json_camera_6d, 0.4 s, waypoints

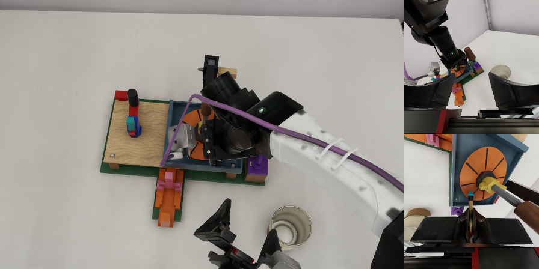R 67 17 831, -23 16 96, -13 -98 13, 9. L 78 140 673, 45 -80 40, 80 56 21, 91. Camera 863, 4 -44 -90
{"right": {"position": [0.067, 0.017, 0.831], "rotation": [-0.963, 0.095, -0.251, -0.131, -0.983, 0.130], "gripper": 0.009}, "left": {"position": [0.078, 0.140, 0.673], "rotation": [0.388, -0.228, -0.893, 0.804, 0.558, 0.207], "gripper": 0.091}}

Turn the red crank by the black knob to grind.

{"right": {"position": [0.064, 0.011, 0.831], "rotation": [-0.959, 0.101, -0.266, -0.132, -0.986, 0.102], "gripper": 0.000}, "left": {"position": [0.078, 0.140, 0.673], "rotation": [0.381, -0.232, -0.895, 0.807, 0.556, 0.200], "gripper": 0.091}}
